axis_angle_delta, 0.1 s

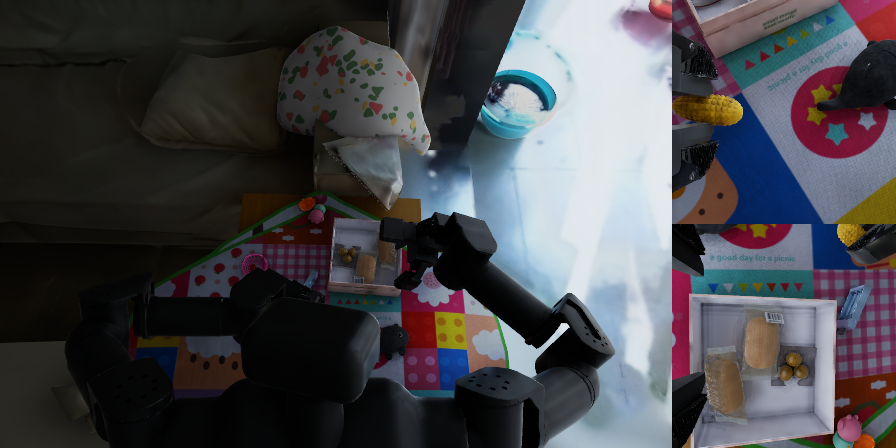R 419 -174 124, 3 36 -93, 100 -7 0, 82. L 312 26 76, 9 -25 -96, -83 52 -22, 23. Camera -39 -16 1307, 44 -1 -90, 1 -100 1

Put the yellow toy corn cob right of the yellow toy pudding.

right position: 0.0 0.0 0.0; rotation: -0.75 0.13 -0.65 0.1; gripper: 8.2
left position: -3.5 0.0 -1.2; rotation: -0.06 0.48 -0.88 1.0; gripper: 0.0
